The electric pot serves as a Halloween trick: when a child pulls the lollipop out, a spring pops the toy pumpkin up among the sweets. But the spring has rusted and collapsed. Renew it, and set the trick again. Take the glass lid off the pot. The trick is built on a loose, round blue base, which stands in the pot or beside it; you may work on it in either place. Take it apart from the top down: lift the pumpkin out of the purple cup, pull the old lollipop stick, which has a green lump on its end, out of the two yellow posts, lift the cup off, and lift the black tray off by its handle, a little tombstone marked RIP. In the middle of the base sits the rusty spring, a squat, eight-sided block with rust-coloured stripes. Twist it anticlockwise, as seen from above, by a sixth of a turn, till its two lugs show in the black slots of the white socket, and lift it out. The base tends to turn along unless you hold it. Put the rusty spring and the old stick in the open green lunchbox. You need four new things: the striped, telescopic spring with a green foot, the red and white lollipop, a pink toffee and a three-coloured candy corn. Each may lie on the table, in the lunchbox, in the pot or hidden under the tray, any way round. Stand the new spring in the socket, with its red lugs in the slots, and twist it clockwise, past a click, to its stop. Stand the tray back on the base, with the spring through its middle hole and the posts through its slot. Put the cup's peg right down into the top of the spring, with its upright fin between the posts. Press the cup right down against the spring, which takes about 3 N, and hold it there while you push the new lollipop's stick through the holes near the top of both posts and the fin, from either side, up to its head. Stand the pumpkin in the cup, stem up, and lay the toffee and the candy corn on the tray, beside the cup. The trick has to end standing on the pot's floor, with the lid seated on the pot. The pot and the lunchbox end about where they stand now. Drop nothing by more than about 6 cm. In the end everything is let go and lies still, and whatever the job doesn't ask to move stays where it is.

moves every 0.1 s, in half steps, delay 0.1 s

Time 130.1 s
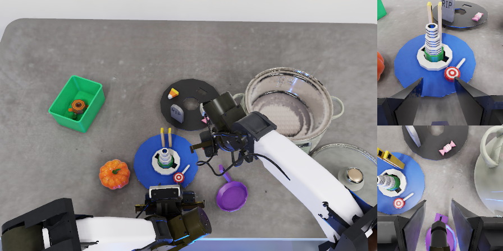C561 R521692345489592537596500529036 L489716325495556583600502505046

R540480505505482503500 L516476499494492495500
R529482505505484503500 L511480501497494496500
R522486501505486504500 L508480502499494497500
R515488500505488504500 L507480503
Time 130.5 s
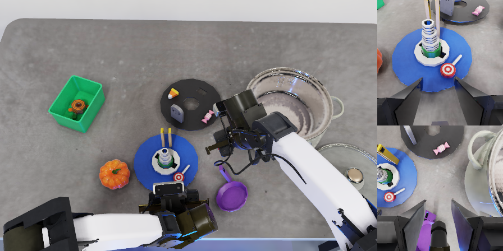C561 R528690345486591538593499537036 L491715324493563577600501508046

R508488502503490504500 L506478505504496497500
R502492501503494504500 L509478504499494497500
R496492498 L514476502495494496500
R494492499 L514478502495492496500
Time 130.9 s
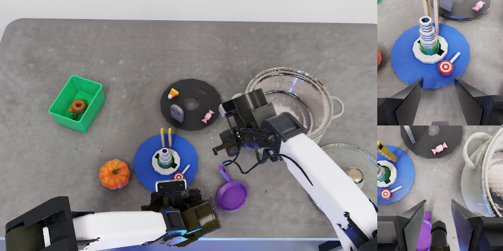C561 R531690346484591539591499541036 L493714323492567573600501509046

R494492499 L514480502493492497500
R494492499 L509480504496494498500
R496494500 L504480506
R496494500 L502482510508496497500
